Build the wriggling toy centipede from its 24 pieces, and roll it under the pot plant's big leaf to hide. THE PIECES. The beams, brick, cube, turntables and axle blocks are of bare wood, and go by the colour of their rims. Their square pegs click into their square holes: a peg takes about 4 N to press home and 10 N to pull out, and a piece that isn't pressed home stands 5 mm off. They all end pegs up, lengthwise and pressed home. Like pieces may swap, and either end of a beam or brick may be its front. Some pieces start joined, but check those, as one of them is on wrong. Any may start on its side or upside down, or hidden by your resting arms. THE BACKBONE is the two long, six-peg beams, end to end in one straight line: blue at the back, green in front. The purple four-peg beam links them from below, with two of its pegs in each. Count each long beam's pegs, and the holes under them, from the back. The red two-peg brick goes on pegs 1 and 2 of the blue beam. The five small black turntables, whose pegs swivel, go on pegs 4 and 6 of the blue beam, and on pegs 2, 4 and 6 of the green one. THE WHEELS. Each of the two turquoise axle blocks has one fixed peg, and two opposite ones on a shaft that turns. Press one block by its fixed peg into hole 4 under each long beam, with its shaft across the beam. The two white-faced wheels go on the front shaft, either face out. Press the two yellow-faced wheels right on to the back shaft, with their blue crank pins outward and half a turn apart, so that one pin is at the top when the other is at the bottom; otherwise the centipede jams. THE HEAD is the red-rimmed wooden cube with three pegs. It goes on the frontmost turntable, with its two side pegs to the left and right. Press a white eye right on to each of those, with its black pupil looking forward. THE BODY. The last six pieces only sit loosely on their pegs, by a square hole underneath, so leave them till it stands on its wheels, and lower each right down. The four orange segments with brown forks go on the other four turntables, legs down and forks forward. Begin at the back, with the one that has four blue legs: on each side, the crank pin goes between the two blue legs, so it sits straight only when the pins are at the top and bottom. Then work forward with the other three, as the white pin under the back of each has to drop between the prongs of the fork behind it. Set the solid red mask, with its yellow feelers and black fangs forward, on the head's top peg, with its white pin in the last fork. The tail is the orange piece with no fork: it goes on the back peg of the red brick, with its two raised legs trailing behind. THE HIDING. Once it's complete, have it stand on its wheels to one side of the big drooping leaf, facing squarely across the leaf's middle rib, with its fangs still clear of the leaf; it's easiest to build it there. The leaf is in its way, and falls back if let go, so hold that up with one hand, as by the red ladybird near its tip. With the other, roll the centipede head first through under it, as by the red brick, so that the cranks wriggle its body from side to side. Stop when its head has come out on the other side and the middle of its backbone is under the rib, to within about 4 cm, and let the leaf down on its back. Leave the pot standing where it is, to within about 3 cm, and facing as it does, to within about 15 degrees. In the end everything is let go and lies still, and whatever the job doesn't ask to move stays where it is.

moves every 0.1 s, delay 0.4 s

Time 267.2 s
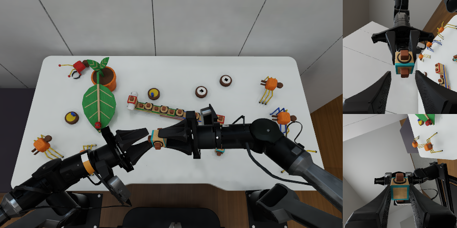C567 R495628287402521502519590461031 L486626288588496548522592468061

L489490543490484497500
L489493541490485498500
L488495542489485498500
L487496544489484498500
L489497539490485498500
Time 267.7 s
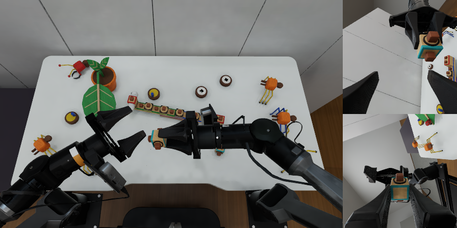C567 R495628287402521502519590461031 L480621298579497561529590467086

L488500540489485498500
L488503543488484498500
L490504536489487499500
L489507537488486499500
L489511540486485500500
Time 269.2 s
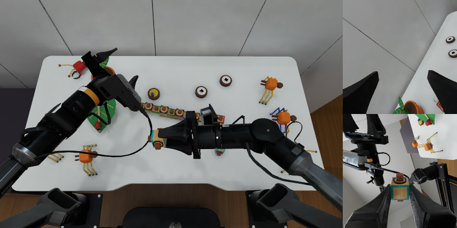C567 R495628287402521502519590461031 L469625341538530587555568452086

L501534519483492500500
L502528515486493500500
L503533513484494501500
L504537512483494501500
L505532510485495500500
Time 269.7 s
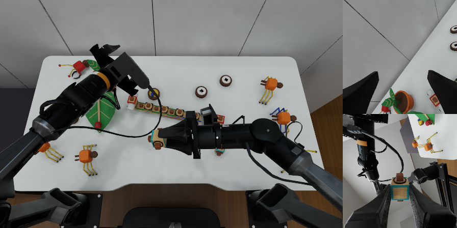C567 R495628287402521502519590461031 L468637351526550583562557446086

L505536508484496501500
L507539507483496501500
L506535506485497501500
L507539504484497500500
L509541503483497500500
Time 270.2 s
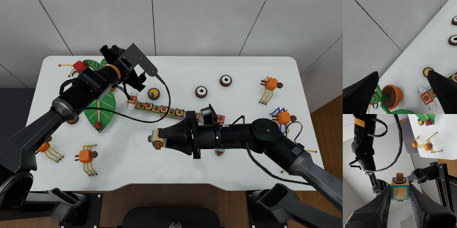C567 R495628287402521502519590461031 L470649356519566573567545441086

L509538502484497500500
L509541499483498501500
L510543498483498500500
L510542497483499500500
L510543496483499500500
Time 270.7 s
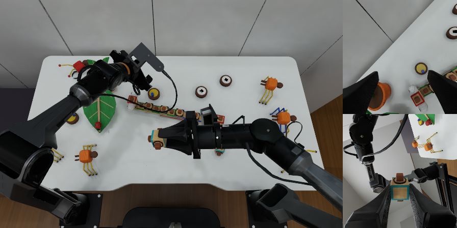C567 R495628287402521502519590461031 L473665359516580558571532437086

L510544494484499500500
L510542494485499499500
L507532494488500499500
L505526495490500500500
L504523495492500500500
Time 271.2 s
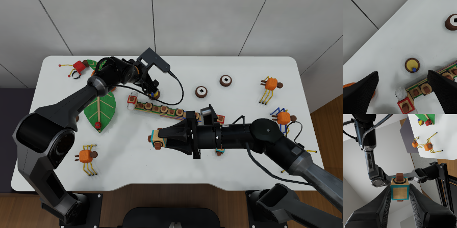C567 R495628287402521502519590461031 L477681359515590540573517434086

L504522495493500500500
L503520495493500500500
L503517495494500500500
L502514496495501500500
L502512496496501500500
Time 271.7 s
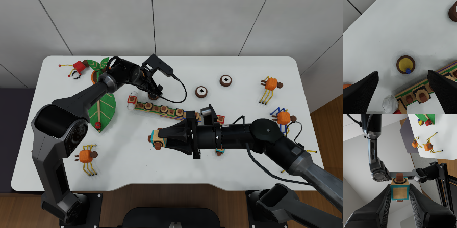C567 R495628287402521502519590461031 L479692358515594529575509434086

L502512496496501500500
L502511496496501500500
L502511496495501499500
L501508496496501500500
L500506496497501500500
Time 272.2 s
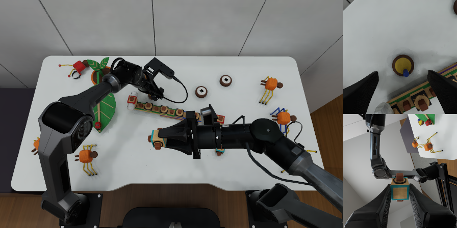C567 R495628287402521502519590461031 L480697357515596525576505435086

L500504496
L500503496
L500503496
L501503497
L500503496
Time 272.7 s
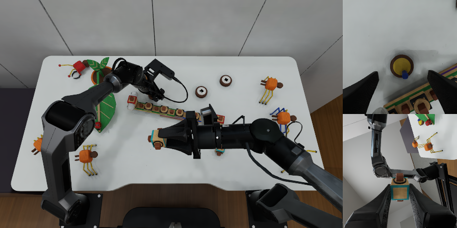C567 R495628287402521502519590461031 L481699357515596523576503435086

L500503496
L501503496
L500503496
L500503496
L500503496
L500503496
L500503496
L500503497
L500503497
L500502498
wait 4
L501509502
L502515504500502500500
L503516505
L504513507
L504508509503500498500
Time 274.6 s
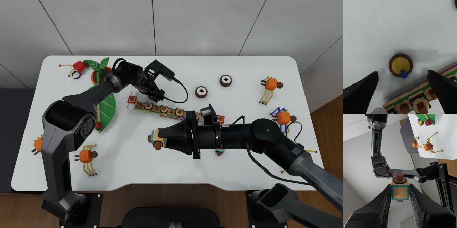C567 R495628287402521502519590461031 L481700356515597521575502434086

L504506509503500498500
L503503508503499499500
L503503507
L503504507
L503505507
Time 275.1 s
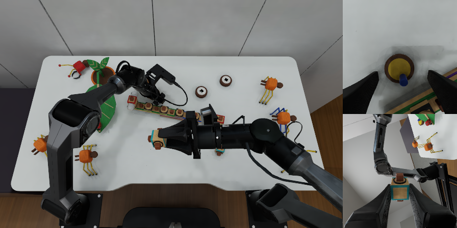C567 R495628287402521502519590461031 L481707356516597519574501433086

L503506507
L503503507
L503499507
L502498506
L502498505
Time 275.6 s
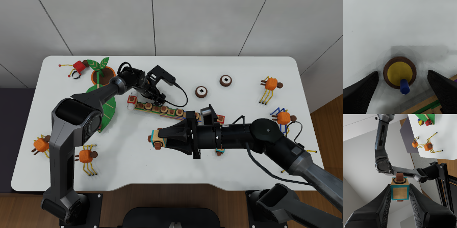C567 R495628287402521502519590461031 L482710356516597519574501433086

L502498504
L502498504
L502498504
L502498504
L502498504
L501498504
L501499503
L501499502
hold
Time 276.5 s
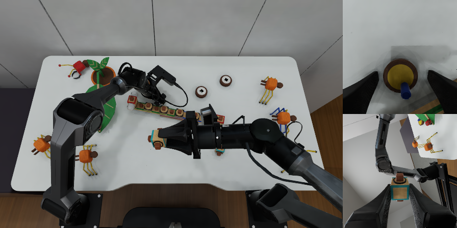C567 R495628287402521502519590461031 L482710357516597520575501433086

hold
L500499501500501500460
L500500501500501500460
L500500500500501500460
L500500499500501500460
L500500499500501500460
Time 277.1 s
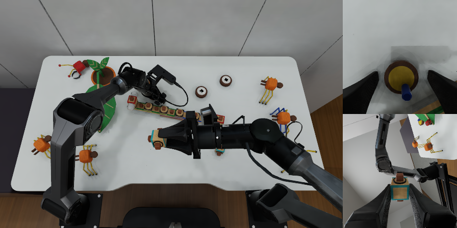C567 R495628287402521502519590461031 L482710358516596521575502434072

L500500499500501500460
L500500499500501500460
hold
hold
hold
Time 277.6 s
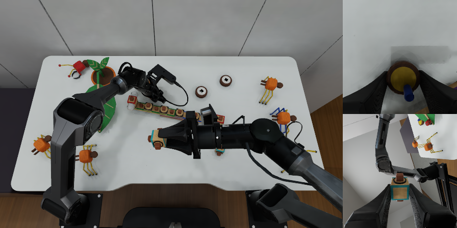C567 R495628287402521502519590461031 L482710358516596521575502434052

hold
R501505515497504499490
R502510529495508497490
R501509528495508497490
R503509533495510497490
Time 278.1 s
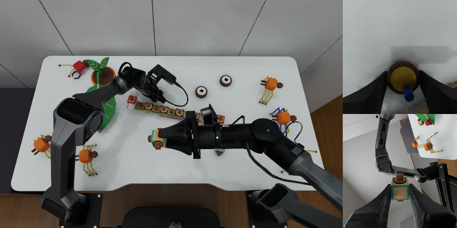C567 R495628287402521502519590461031 L482710358516596521574502433052

R505510538494512496490 L500501498
R505508533496510496490 L499501498
R507510535495510496490
R509512538495511496490 L500501498
R508510533496510496490 L500501498
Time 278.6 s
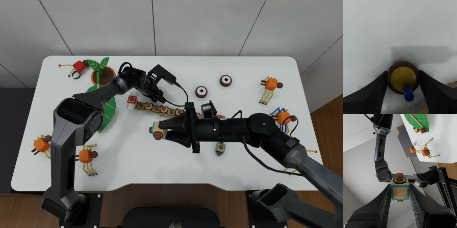C567 R495632297404525509518586452031 L482710358516596521574502433052

R510511535496511496490 L499501498
R511512538495511496490 L499501498
R510510533496509497490 L500501498
R513512534496510496490 L499501497
R515513536495511496490 L499501497
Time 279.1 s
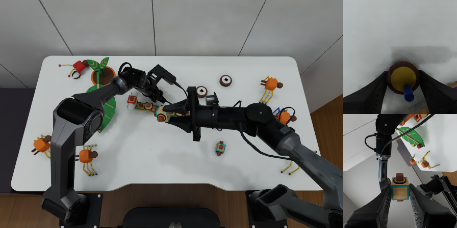C567 R498638309407531518515580442031 L482710358517596522574502433052

R513511531496510496490 L499501497
R515512533496511496490 L500501497498500501490
R517514535495512496490 L500501497
R515511530496510497490 L499501497
R517513532496510497490 L500501497
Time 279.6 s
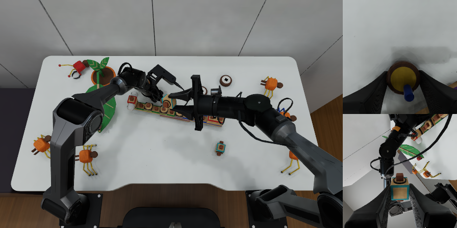C567 R502644321411537527511574434031 L482710358517596522574502433052

R520515534495511497490 L500501496
R517512529496510497490 L499501496
R520514530496511497490 L499501496
R522515531496511497490 L499501496
R519512527497509497490 L500502496
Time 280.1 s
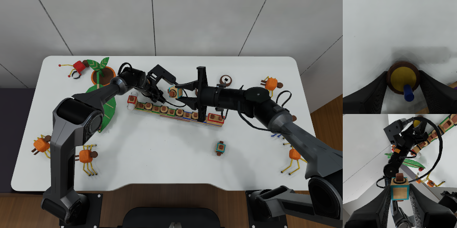C567 R508650333417543535504568427031 L482710358517596522574502433052

R521514529496510497490 L499501496
R523516530495511497490 L500501496
R520513526496510498490 L500501496
R522516527496511497490 L500501496
R524518528495512497490 L500501496
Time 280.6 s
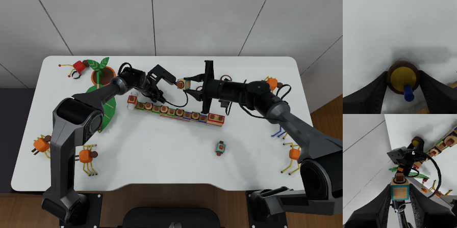C567 R514656342423548542496562421031 L482710358517596522574502433052

R522514525496510498490 L500501496
R523517525496510497490 L500502495
R525520526496511497490 L500501496
R521516522497510497490 L500501496
R521519523496511497490 L500501496498500500490
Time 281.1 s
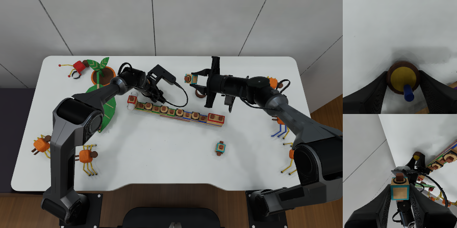C567 R522664352430554547486555417031 L482710358517596522574502433052

R521521524495512498490 L500501496
R513512519496509498490 L500494496
R504501511498506499490 L500487496
R500493506501503499490 L504473498498496497490
R500493504 L509460501500491494490
